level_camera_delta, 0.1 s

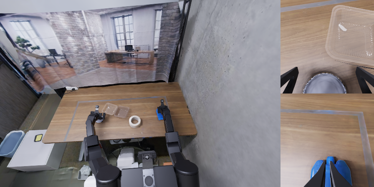R 206 1086 745, -14 65 75, 99 3 16, 7. L -423 1107 679, 9 72 68, 99 0 -14, 99. Camera 1156, 0 75 66, 100 1 0

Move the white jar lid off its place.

R499519507499500497543 L500500500500500500499
